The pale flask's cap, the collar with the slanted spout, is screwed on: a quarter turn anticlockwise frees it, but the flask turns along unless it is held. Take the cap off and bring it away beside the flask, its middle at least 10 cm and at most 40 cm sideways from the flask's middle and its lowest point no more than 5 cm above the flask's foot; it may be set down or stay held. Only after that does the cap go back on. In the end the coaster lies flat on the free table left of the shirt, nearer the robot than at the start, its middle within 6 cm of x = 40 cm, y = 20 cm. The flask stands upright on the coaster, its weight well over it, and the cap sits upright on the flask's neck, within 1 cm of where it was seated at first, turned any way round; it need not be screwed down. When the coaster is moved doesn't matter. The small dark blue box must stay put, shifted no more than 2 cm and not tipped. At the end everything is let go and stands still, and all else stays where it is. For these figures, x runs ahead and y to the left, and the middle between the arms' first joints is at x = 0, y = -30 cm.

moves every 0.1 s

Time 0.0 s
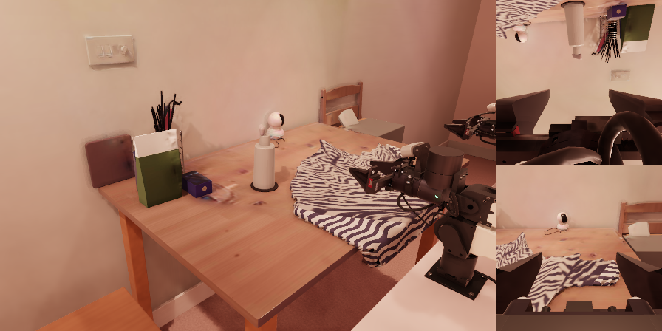C522 R675581546429505570429498429088 L569580446436503577423492436088

L492497509500502499500
L484494518501504498500
L478490525502506499500
L476485528504508501500
L475487529504508501500
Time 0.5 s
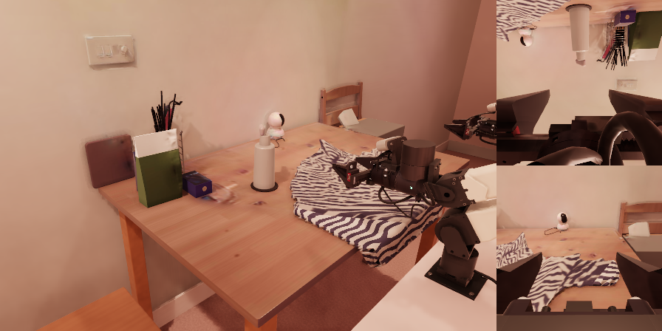C522 R675581546429505570429498429088 L560580455442508581419496442088

L476492529503508501500
L475498529502508501500
L475503529502507500500
L483502520502505501500
L483505519501505500500
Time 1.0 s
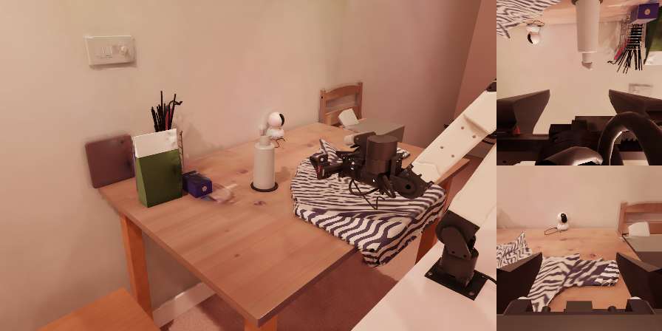C522 R675581546429505570429498429088 L550581467450507587413498450088

L480510522501506499500
L477516526500506498500
L484511518500505500500
L484512517500505500500
L480515521500506500500
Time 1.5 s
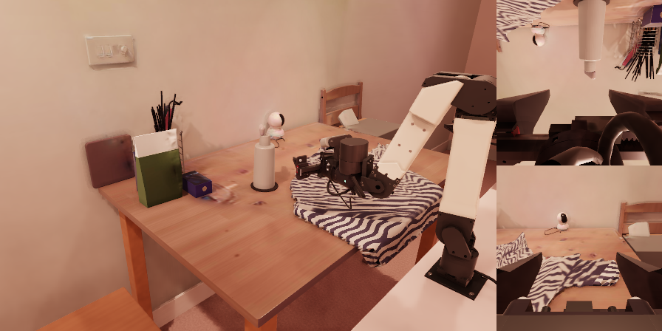C522 R675581546429505570429498429088 L541586477458508590409500458088

L477520525499506499500
L485514517499504499500
L485515517499505499500
L481518521499506500500
L478523524498507499500
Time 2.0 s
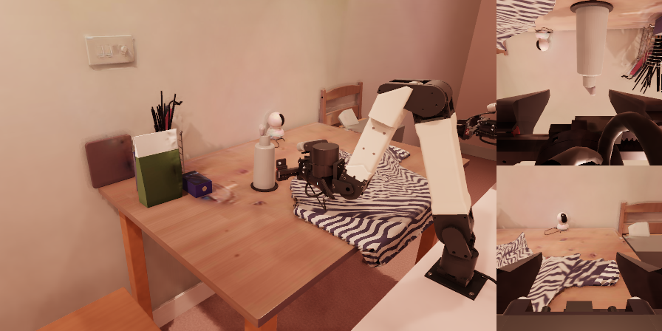C522 R675581546429505570429498429088 L531592487466509594406501466088

L485518516498505500500
L486518516498505499500
L484520517498505499500
L484521517497504498500
L488520513497504498500
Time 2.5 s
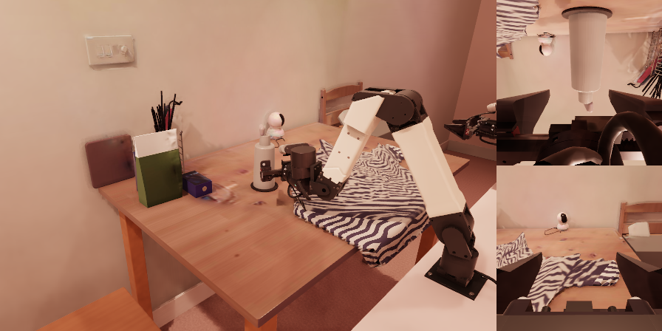C522 R675581546429505570429498429088 L524597496472509596404501472088

L491517509498503499500
L494516507498503499500
L494515506498502499500
L494514506498502499500
L495514505498502498500
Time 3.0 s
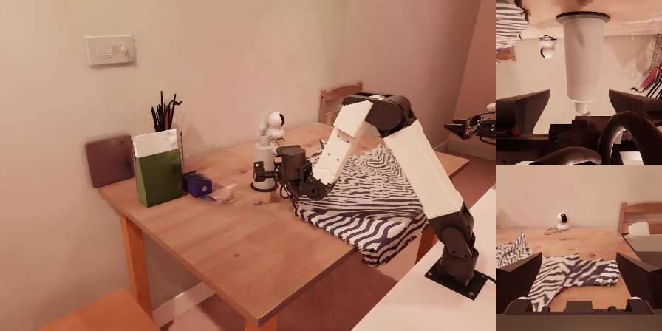C522 R675581546429505570429498429088 L520600500476510596403500476088

L496514504498502498500
L496514504
L496515504
L497513502
L499512501
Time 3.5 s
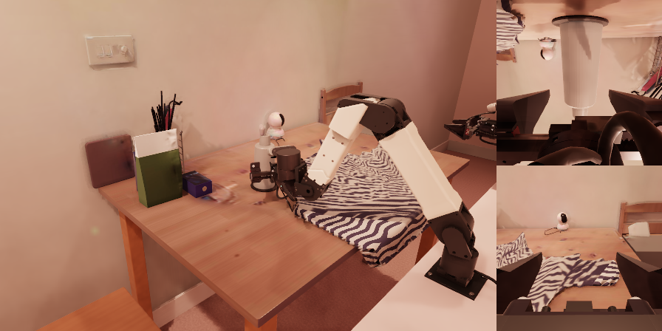C522 R675581546429505570429498429088 L518601501477510597403501477088

L500511500
L500511500
L501510500
L501510499
L501508499
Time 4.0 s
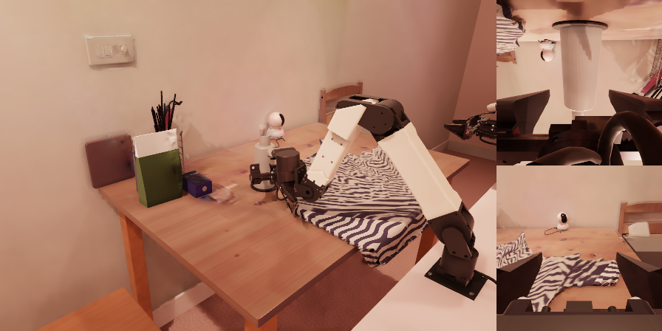C522 R675581546429505570429498429088 L518603501477511597403501477088

L501505500
L500502500
hold
hold
L498500509
L496500519
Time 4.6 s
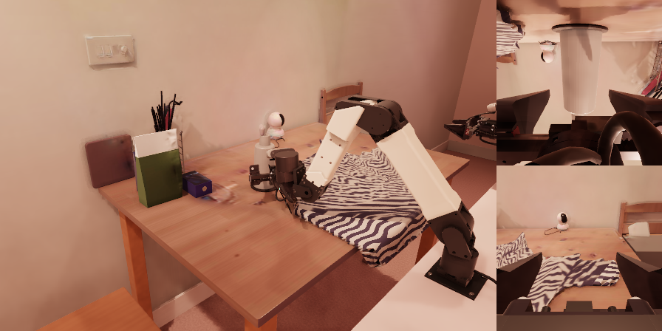C522 R675581546429505570429498429088 L518604503478512597403501477088

L494501528
L493502532
L492502529
L491502526
L493502518
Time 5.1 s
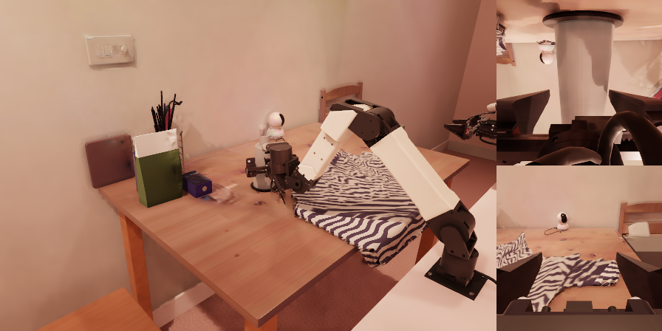C522 R675581546429505570429498429088 L515604517479512597402501478088

L495502511
L497501504500499499460
L497500501500499499460
L499500501500500500460
L500500501500500500460
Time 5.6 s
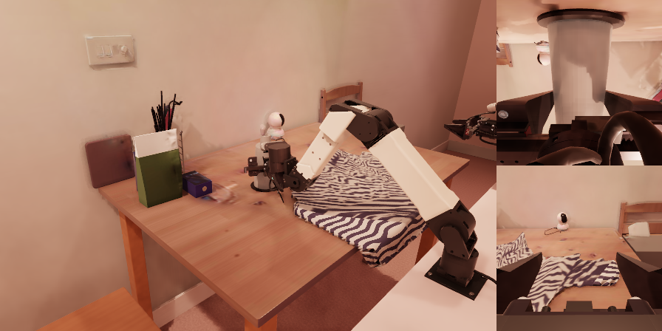C522 R675581546429505570429498429088 L514605519478512597403501477068

L500500501500500500460
L500500501500500499460
L500491501
L500481501
L500474501
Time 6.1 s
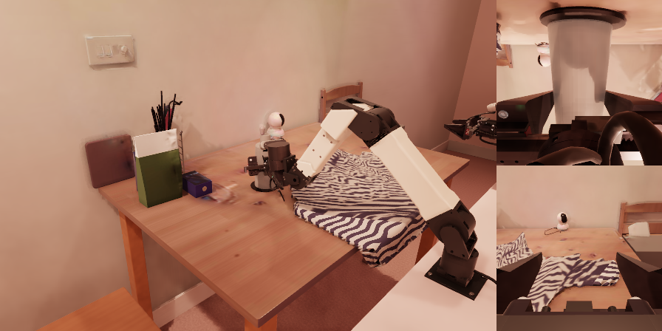C522 R675581546429505570430498429088 L515604519478516596403504477068

L500466501
L499469501503500504490
L498477501504500504490
L498484501504500504490
L498485501503500504490
L498485501503500504490
L498485501504500504490
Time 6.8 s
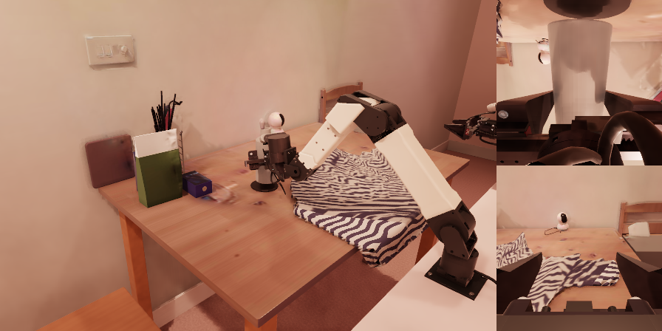C522 R675581546429505570430498429088 L515599519478516596403504477068

L498486501503500504490
L498488501503500503490
L499492501
L500497500
hold
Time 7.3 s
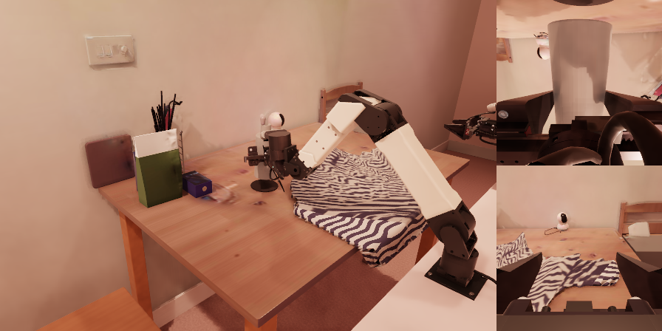C522 R675581546429505570430498429088 L514596519478513597403502477068

hold
L492500492500497500490
L483501484500494500490
L474501475500491500490
L470502472500489500490
L473502475500489500490
